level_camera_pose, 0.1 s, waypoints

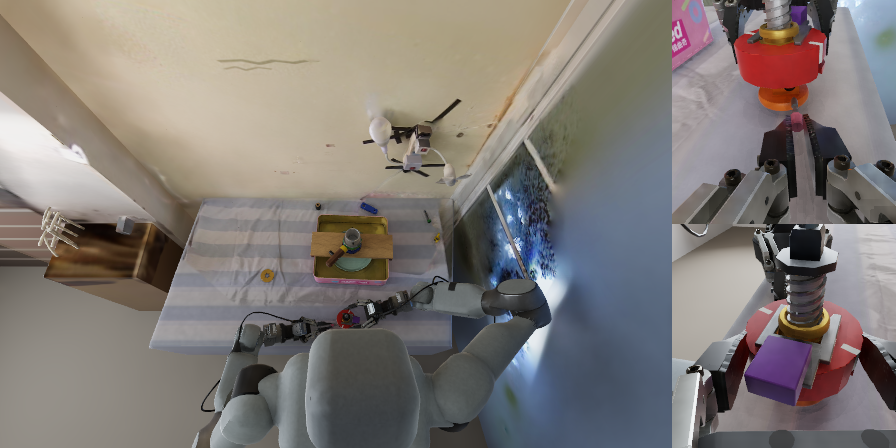R 21 1250 203, -93 32 -20, -21 0 98, 68. L -40 1277 184, 93 31 18, 19 0 -98, 7. Camera 1293, -1 90 43, 100 1 0
R505813301407532480479500598068 L490819296593531518519500402007

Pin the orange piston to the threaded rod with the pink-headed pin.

R505812301407532480479500598053 L492819297594530517518500402000
